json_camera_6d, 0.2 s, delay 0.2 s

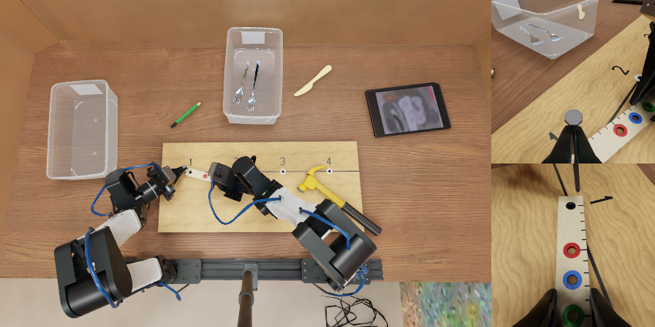R -86 51 893, -72 -7 69, 28 -94 20, 25. L -191 18 855, 73 -54 43, 63 77 -10, 3. Camera 919, -2 -20 -98
{"right": {"position": [-0.086, 0.051, 0.893], "rotation": [-0.637, -0.339, -0.692, 0.282, -0.938, 0.200], "gripper": 0.025}, "left": {"position": [-0.191, 0.018, 0.855], "rotation": [0.277, -0.344, -0.897, 0.629, 0.771, -0.102], "gripper": 0.003}}

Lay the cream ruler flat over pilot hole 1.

{"right": {"position": [-0.086, 0.051, 0.893], "rotation": [-0.637, -0.339, -0.692, 0.282, -0.938, 0.200], "gripper": 0.000}, "left": {"position": [-0.190, 0.021, 0.856], "rotation": [0.270, -0.350, -0.897, 0.624, 0.773, -0.114], "gripper": 0.000}}
